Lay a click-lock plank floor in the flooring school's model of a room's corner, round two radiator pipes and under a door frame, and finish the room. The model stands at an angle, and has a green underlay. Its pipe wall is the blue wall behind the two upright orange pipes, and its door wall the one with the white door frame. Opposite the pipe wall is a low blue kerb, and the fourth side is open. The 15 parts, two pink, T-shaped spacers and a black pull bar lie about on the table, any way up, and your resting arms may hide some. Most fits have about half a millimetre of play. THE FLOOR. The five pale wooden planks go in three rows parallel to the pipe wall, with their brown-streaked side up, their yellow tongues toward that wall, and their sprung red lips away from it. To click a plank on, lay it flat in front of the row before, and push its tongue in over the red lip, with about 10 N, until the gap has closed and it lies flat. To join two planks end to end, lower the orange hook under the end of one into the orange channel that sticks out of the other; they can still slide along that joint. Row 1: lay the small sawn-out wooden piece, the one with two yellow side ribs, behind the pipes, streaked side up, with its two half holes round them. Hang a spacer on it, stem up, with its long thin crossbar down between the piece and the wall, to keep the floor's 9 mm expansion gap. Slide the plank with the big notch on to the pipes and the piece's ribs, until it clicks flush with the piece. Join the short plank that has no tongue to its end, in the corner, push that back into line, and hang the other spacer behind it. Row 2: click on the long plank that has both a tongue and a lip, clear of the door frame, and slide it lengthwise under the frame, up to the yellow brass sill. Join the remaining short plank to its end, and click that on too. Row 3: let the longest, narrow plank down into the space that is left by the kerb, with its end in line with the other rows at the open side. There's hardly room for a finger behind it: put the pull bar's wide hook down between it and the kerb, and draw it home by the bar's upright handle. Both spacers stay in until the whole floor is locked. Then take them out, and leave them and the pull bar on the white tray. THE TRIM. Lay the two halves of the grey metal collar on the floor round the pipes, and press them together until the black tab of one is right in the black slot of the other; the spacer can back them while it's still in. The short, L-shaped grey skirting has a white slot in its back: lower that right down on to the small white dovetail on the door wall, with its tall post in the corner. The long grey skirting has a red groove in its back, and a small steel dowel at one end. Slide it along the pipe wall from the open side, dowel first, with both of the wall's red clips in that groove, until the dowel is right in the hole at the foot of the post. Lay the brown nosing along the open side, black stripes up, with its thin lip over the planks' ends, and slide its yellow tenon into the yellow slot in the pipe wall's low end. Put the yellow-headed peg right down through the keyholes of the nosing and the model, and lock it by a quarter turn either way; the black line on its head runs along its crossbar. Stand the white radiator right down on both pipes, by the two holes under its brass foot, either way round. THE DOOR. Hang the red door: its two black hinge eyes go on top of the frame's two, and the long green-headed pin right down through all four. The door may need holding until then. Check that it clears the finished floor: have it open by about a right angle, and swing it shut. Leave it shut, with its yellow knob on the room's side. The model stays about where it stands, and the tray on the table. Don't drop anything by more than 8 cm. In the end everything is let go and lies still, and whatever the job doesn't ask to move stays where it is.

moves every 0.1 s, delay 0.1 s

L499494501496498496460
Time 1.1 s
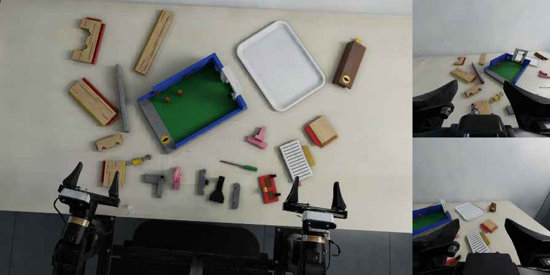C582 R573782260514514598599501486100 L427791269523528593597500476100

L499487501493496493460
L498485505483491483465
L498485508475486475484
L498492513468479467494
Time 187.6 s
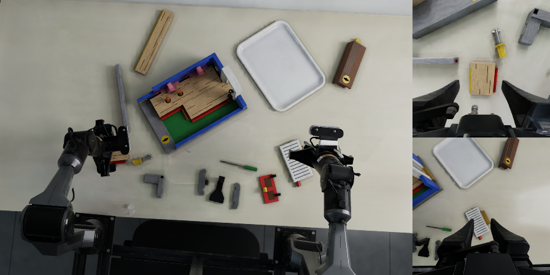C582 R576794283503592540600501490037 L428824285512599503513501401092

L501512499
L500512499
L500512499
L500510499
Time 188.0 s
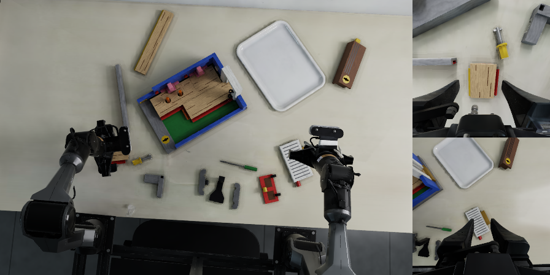C582 R576794283503592540600501490037 L429826285512599502513501401092

L500508499
L500505499
L500504498
L500504498
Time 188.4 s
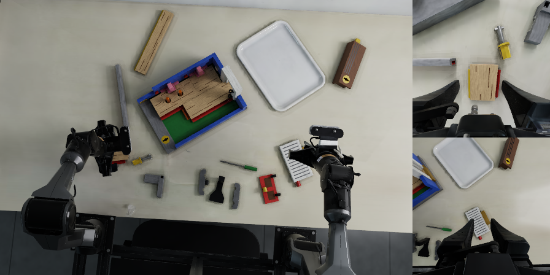C582 R576794283503592540600501490037 L429828285512599503513501401092

L500504498
L500503498
L500503498
L500503498
L500503498
L500504498
L500503498
L500502499
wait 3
L500501499499501500460
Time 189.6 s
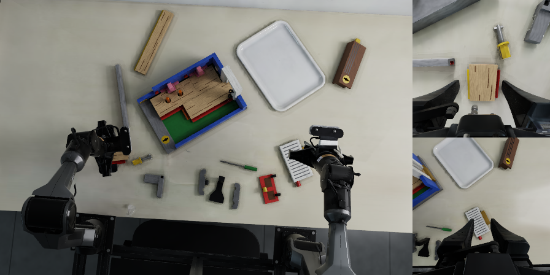C582 R576794283503592540600501490037 L429828285512599502512500401092

L500501499499501500460
L500500500500500500460
L500500501500500500460
L500500501500500500460
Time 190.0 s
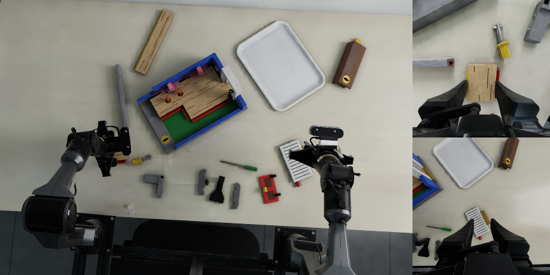C582 R576794283503592540600501490037 L429829285512599501512500401059

L500500500500500500460
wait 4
L500490500
L499481500
L504468506500498500490
L509459512
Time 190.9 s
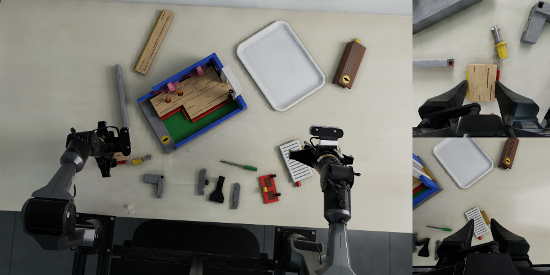C582 R576794283503592540600501490037 L429826284513599500512499401059

L526455525501492501490
L541454534501488501490
L557460537501483501490
L565468535500481501490
